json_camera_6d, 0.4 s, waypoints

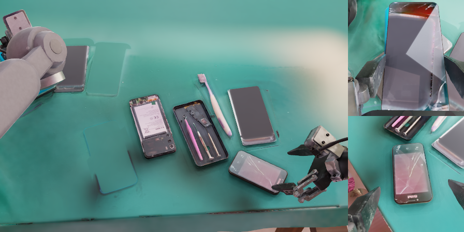R 219 110 895, -59 16 79, 48 -72 50, 88. L -342 -118 1036, -36 -5 93, 84 -44 31, 72. Camera 853, 0 -57 -82
{"right": {"position": [0.219, 0.110, 0.895], "rotation": [-0.650, -0.678, -0.343, 0.483, -0.717, 0.502], "gripper": 0.088}, "left": {"position": [-0.342, -0.118, 1.036], "rotation": [-0.394, -0.897, -0.200, 0.844, -0.439, 0.308], "gripper": 0.072}}

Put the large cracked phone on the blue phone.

{"right": {"position": [0.219, 0.110, 0.895], "rotation": [-0.651, -0.677, -0.342, 0.482, -0.718, 0.502], "gripper": 0.088}, "left": {"position": [-0.351, -0.118, 1.046], "rotation": [-0.425, -0.878, -0.221, 0.813, -0.477, 0.333], "gripper": 0.059}}
